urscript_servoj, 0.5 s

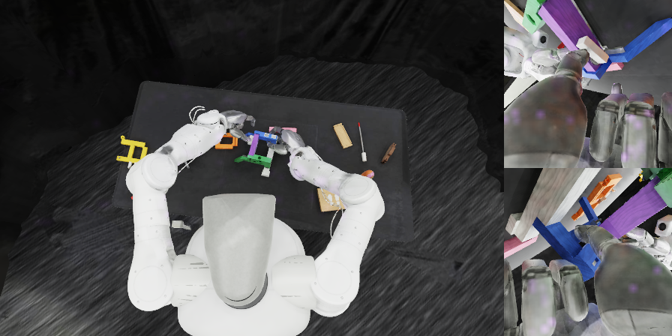R joints 72 -29 -32 65 -35 -37 13, 552 -80 60, 24 75 -62, -95 31 1, 9, tips -39 -87 194, -40 -102 194, -24 -78 98, -3 -82 92, 18 -87 80. L joints 93 -12 -49 55 -38 0 12, 562 1 101, -18 -46 -87, 98 -15 -12, 57, tips -51 61 200, -51 129 200, -25 75 101, -5 78 96, 15 80 86. Camera 42 -27 1288, 30 1 -96, 2 -100 -1
servoj([1.2539, -0.4988, -0.5560, 1.1381, -0.6024, -0.6377, 0.2213]) # right
rq_move(231) # right
set_thumb([-0.039, -0.087, 0.194]) # right
set_index([-0.040, -0.102, 0.194]) # right
set_middle([-0.024, -0.078, 0.098]) # right
set_ring([-0.003, -0.082, 0.092]) # right
set_little([0.018, -0.087, 0.080]) # right
servoj([1.6291, -0.2174, -0.8630, 0.9635, -0.6608, -0.0014, 0.2020]) # left
rq_move(103) # left
set_thumb([-0.051, 0.061, 0.200]) # left
set_index([-0.051, 0.129, 0.200]) # left
set_middle([-0.025, 0.075, 0.101]) # left
set_ring([-0.005, 0.078, 0.096]) # left
set_little([0.015, 0.080, 0.086]) # left

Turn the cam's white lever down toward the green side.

rq_move(255) # right
set_thumb([-0.040, -0.086, 0.194]) # right
servoj([1.6234, -0.2225, -0.8682, 0.9760, -0.6631, -0.0182, 0.2020]) # left
rq_move(98) # left
set_little([0.015, 0.081, 0.086]) # left
